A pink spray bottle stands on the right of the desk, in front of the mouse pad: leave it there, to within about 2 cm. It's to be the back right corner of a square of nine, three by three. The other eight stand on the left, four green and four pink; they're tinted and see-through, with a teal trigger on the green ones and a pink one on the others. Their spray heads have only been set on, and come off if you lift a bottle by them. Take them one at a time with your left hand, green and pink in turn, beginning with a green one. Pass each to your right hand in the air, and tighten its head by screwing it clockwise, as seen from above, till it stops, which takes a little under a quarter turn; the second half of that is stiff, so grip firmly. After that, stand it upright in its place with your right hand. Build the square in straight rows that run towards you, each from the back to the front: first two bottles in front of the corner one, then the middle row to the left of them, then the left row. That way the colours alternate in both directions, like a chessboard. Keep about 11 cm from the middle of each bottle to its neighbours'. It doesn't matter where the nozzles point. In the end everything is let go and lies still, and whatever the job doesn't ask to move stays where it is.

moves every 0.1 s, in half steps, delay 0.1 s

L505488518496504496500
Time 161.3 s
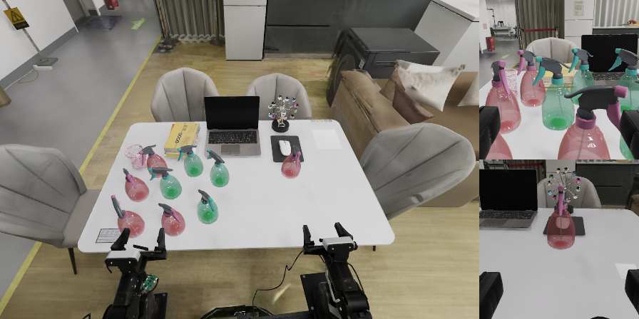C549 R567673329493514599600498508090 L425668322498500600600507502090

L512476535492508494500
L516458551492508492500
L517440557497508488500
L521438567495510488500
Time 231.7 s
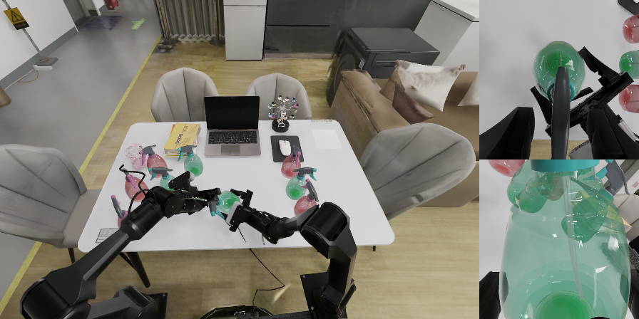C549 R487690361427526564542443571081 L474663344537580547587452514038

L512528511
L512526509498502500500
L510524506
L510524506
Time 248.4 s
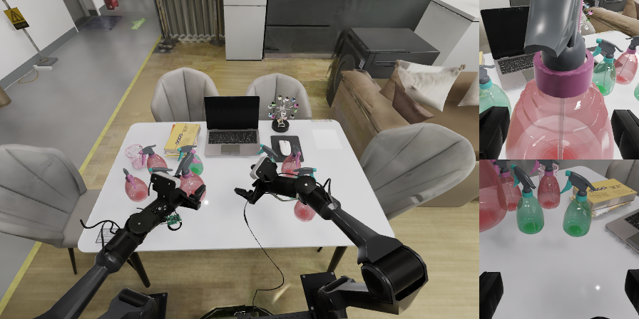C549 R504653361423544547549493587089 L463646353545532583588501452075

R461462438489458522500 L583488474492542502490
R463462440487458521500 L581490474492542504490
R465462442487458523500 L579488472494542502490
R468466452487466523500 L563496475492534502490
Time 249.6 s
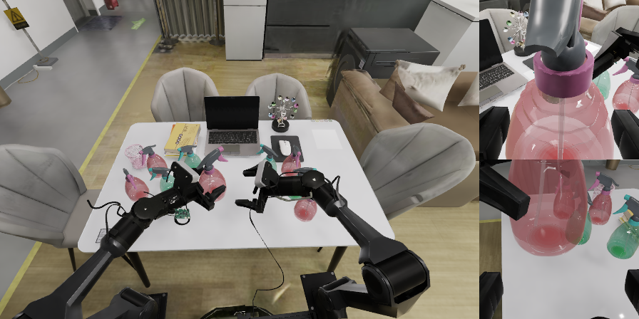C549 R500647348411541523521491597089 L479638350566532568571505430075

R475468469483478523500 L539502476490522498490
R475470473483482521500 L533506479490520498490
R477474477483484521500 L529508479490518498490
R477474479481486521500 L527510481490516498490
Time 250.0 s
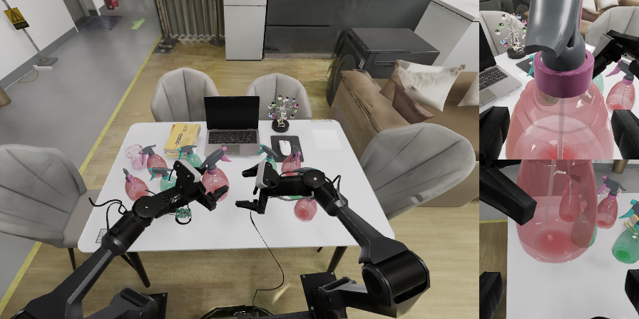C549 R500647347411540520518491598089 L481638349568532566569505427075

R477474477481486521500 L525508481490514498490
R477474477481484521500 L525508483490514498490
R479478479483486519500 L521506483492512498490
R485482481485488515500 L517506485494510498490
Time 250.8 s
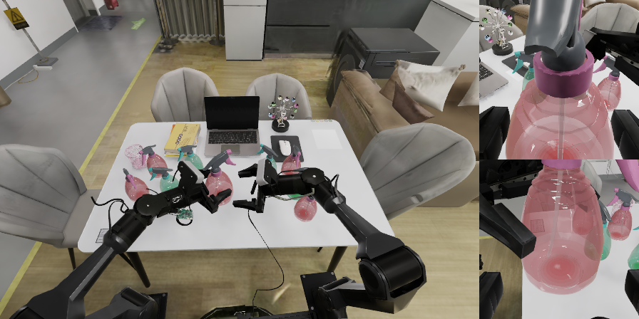C549 R497643345406533512513499599089 L484638347572534561564501423075

hold
hold
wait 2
R476506505500502508500
R450512510499502516500
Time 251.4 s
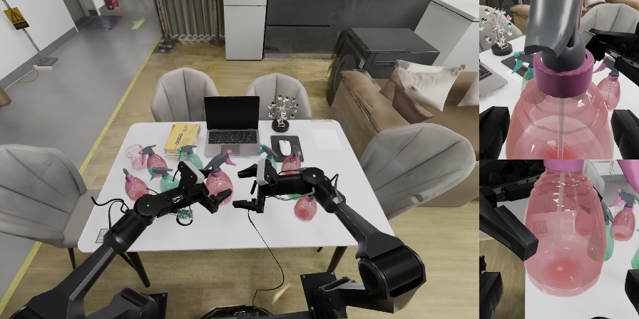C549 R497643345406532512513501599089 L484638347572534561564501423075

R433518511499504514500
R432524509500502506500
R448522506
R460514502
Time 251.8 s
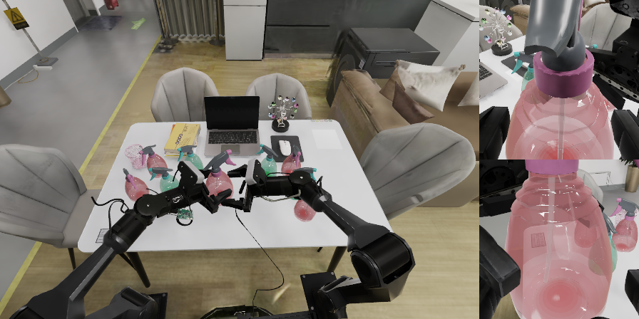C549 R486647347405527513514504599089 L484638347572534561564501423075

R474502497
R484496495
R492494496
R494494496506498500500
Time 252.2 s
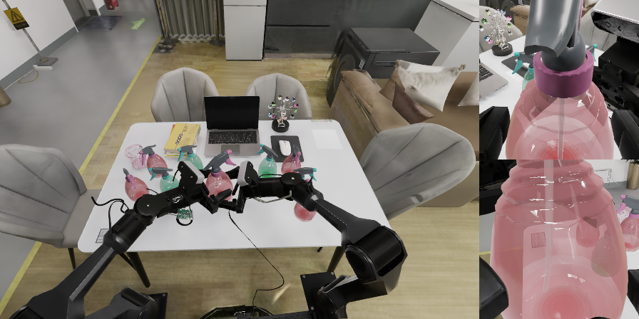C549 R483648347405527513514504599089 L484638347572534561564501423075

R496494494506498500500
R496494494
R496494494
R498494494
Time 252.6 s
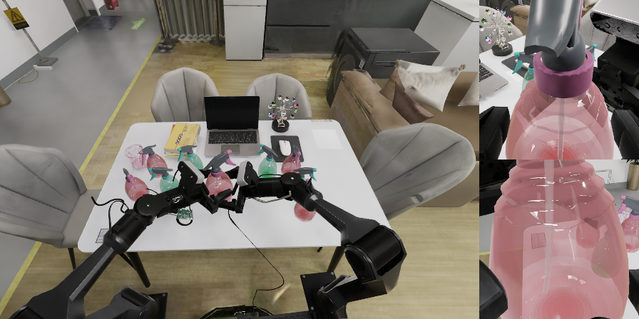C549 R483648347404527513514504599089 L484638347572534561564501423075

R498494496504500500477
R500494496504500500477
R500494498504500500483
R500496498504500500484
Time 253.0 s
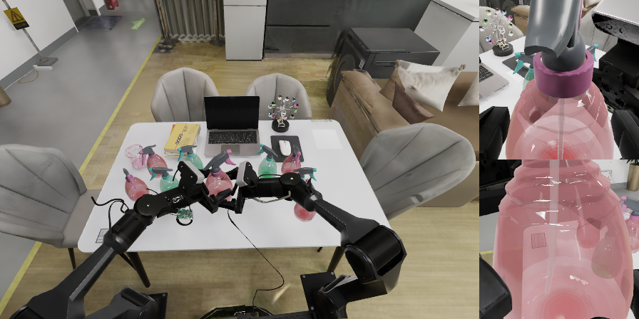C549 R482648347404527512514503599083 L484638347572534561564502423075

R502496498502500500484
R502496500
R502496500 L500500500500500500516
R500496498 L500500500500500500516
R500496498 L500500500500500500513
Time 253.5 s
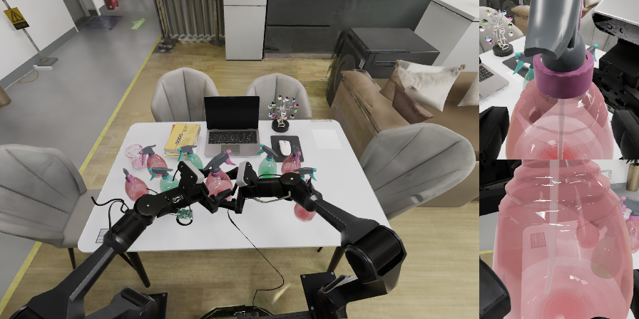C549 R483648347405527513514502599083 L484638347572534561564501423088

hold
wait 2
R498502496
L486494489
L473488479
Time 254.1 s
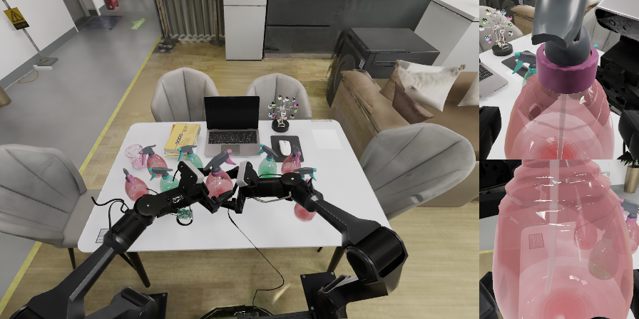C549 R483647347405526514514501599083 L484638347572534560564501423089

L454478462
L440472451
L440474451
R500512506502510490490 L446482457488496495500
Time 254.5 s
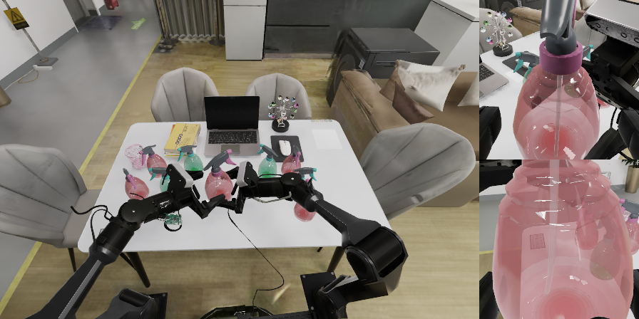C549 R483647347404526513514502599083 L476634340573533560564502423089

R499522512507520480490 L450488464476490489500
R501528516509524476490 L461496476467486482500
R507526518509524478490 L474500489463482478500
R509526518509522480490 L484500499461480476500
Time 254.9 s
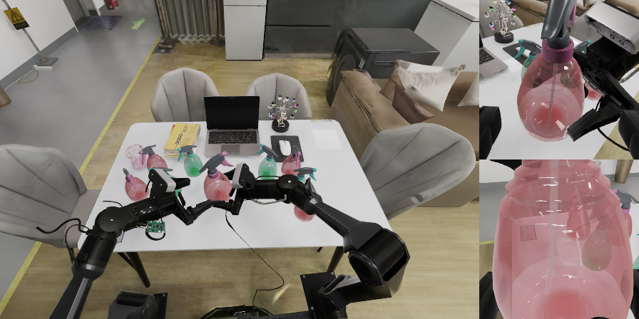C549 R481650348409534521522497598083 L470633334571537559568485428089

R511528517509522480490 L488500505459478474500
R513530519511522480490 L490502506459476474500
R513530519513522481490 L490502508461476476500
R515530521515522481490 L490504510461476476500
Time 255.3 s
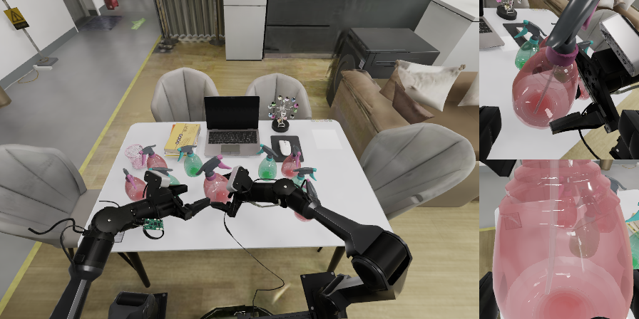C549 R482653349414541530529492595083 L468634333569542558572461442089

R517530523515524481490 L489504512461476476500
R519530525517524481490 L491506512461476476494
R519530527519524483490 L491508514459474476494
R521528529521522483490 L491512516459474478492
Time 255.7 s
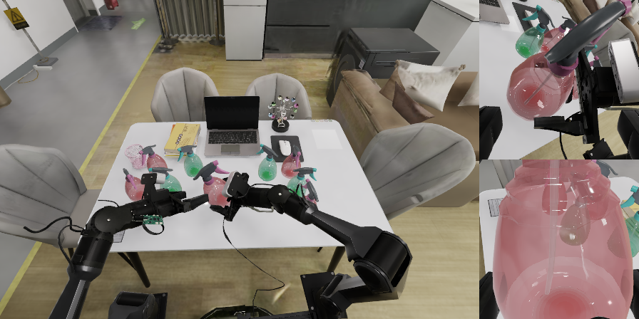C549 R482658349420546537536487593083 L467635332568546557572442461084

R521528531523524483490 L493514518459474478495
R521528533525524483490 L495514518459474478494
R521530533525524483490 L495514518461474478500
R522534535527522483490 L495516520461472478494
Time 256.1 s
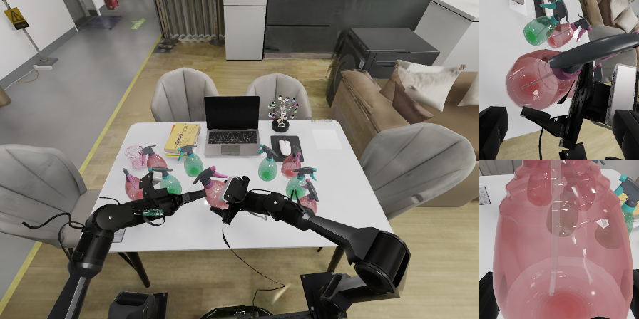C549 R483662350426548547542479588083 L467637333566551555568428486077

R525536533527522483490 L497516520461472480495
R527536533529522483490 L499518520459472480493
R527534533531520485490 L499518522461472480495
R524528535533518485490 L499520522461472482494
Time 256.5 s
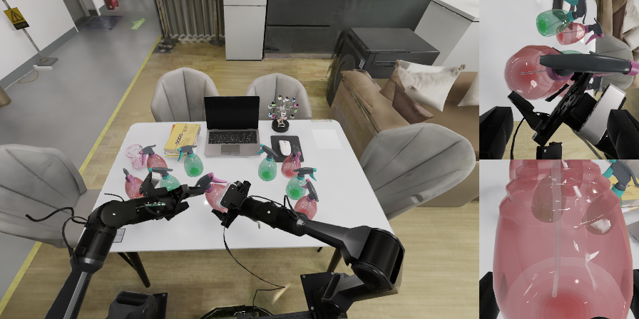C549 R485671351434551555548472583083 L467640333564556553560421513069

R520520537537516488490 L499522524461472482500
R522516541539518490490 L499524524461472482494
R524514543541516490490 L501526526461472484500
R524510541542514492490 L503528526461470484494
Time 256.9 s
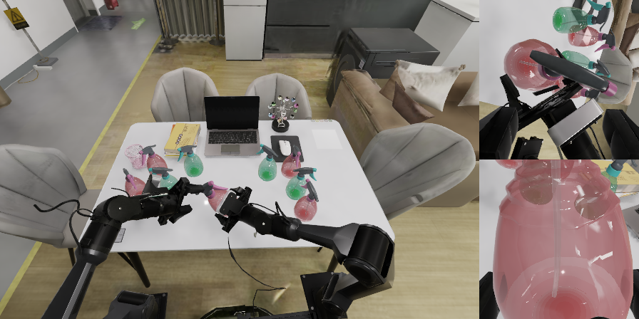C549 R487679353441552562551464578083 L467643335562562549548421539062

R520506539544512492490 L505530526461470484495
R518502537544510494490 L505532526463470486494
R516498535546506496490 L507534530463470486500
R518494535546504498490 L507534532462468488494
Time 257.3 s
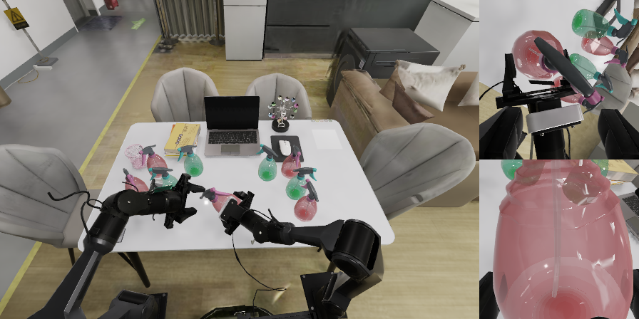C549 R490687355448550569552455572083 L469648337560567543534430563055

R515490533546502500490 L509536532464468488495
R511484529544500500490 L509534532466470488500
R507478524542500502490 L507530530472472491500
R503470522540498504490 L505524528478476493500
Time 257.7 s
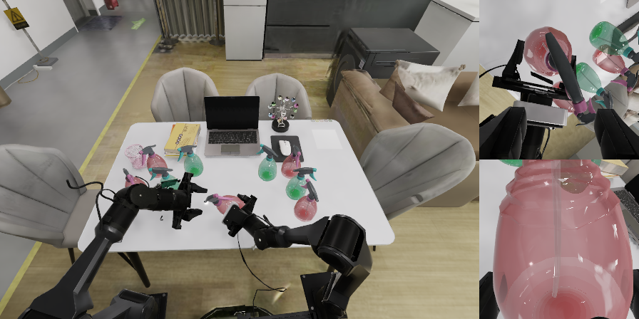C549 R494694357452547574552447567083 L471654339558572537519444580050

R499460520538496506490 L503514522488484495500
R495458518538494506490 L501512520490486498500
R495456516536494506490 L501512520490486498500
R497458516536494506490 L503514520488484497500
